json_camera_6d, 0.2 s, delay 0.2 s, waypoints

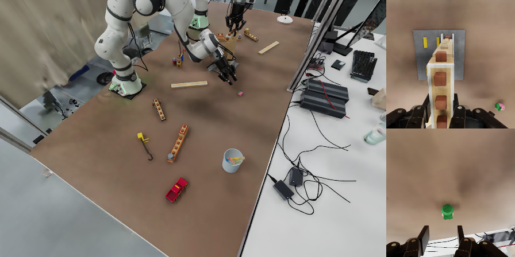R 263 -311 1153, 58 76 29, 68 -65 34, 46. L 262 -632 1158, -9 69 72, 83 45 -33, 32. Camera 850, -1 -58 -82
{"right": {"position": [0.263, -0.311, 1.153], "rotation": [-0.451, -0.001, 0.893, 0.681, -0.647, 0.343], "gripper": 0.046}, "left": {"position": [0.262, -0.632, 1.158], "rotation": [0.553, -0.570, 0.608, 0.829, 0.451, -0.332], "gripper": 0.032}}

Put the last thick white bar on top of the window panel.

{"right": {"position": [0.281, -0.291, 1.165], "rotation": [-0.460, -0.030, 0.888, 0.673, -0.664, 0.326], "gripper": 0.046}, "left": {"position": [0.261, -0.633, 1.158], "rotation": [0.547, -0.578, 0.606, 0.834, 0.444, -0.329], "gripper": 0.000}}
